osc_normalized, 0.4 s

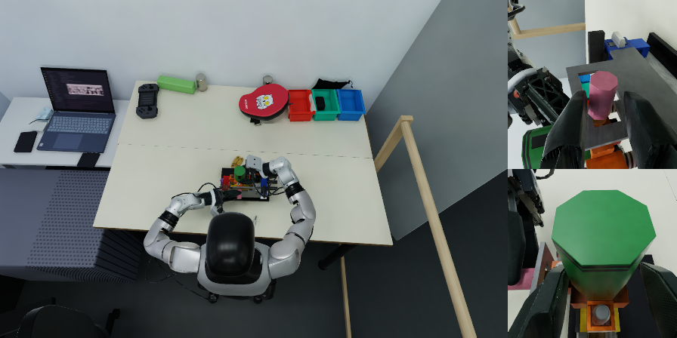R 342 3 152, 0 87 -50, 100 1 1, 50. L 271 14 131, 29 -92 -25, -2 26 -97, 26. Camera -155 -40 1126, 48 0 -88, 3 -100 2

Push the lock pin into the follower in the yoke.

[0.006, -0.001, -0.002, 0.000, 0.000, 0.000, -0.20, 0.002, 0.003, -0.002, -0.001, -0.001, -0.004, 0.36]
